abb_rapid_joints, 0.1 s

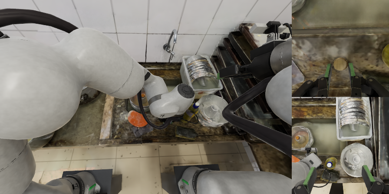R joints -3 -63 -8 -160 -3 126 -6, 351 -337 541, 49 1 -87, 2 -100 0, 91. L joints -15 33 -39 -124 37 145 -78, 312 -176 165, 0 0 -100, 0 -100 0, 39. Camera 73 1 864, 51 -6 -86, -4 -100 5
T_ROB_R: MoveAbsJ [-2.5,-63.2,-8.2,-159.8,-3.4,126.3,-5.7], vmax, fine, tool0;
T_ROB_R: g_MoveTo 90.8;
T_ROB_L: MoveAbsJ [-14.9,32.9,-38.7,-124.3,36.6,145.1,-78.4], vmax, fine, tool0;
T_ROB_L: g_MoveTo 38.8;

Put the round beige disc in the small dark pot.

T_ROB_L: MoveAbsJ [-15.6,33.6,-38.0,-123.9,37.3,145.4,-78.8], vmax, fine, tool0;
T_ROB_L: g_MoveTo 39.6;
